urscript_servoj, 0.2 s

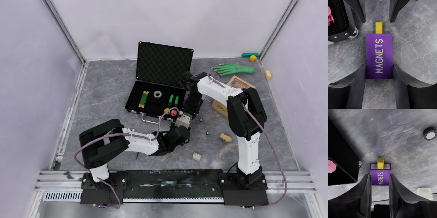R joints 30 120 91 -62 -3 60, 299 -81 46, -5 4 -100, -49 -87 -1, 28. L joints -66 105 46 17 -30 -23, 230 -43 19, 71 -39 -59, -49 -87 -1, 38. Camera -112 15 859, 49 3 -87, 1 -100 -3
servoj([0.5319, 2.0886, 1.5819, -1.0871, -0.0601, 1.0431]) # right
rq_move(176) # right
servoj([-1.1599, 1.8270, 0.7949, 0.2920, -0.5254, -0.4054]) # left
rq_move(149) # left

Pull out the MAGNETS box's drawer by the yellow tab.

servoj([0.5361, 2.0999, 1.5840, -1.1011, -0.0524, 1.0516]) # right
rq_move(177) # right
rq_move(255) # left
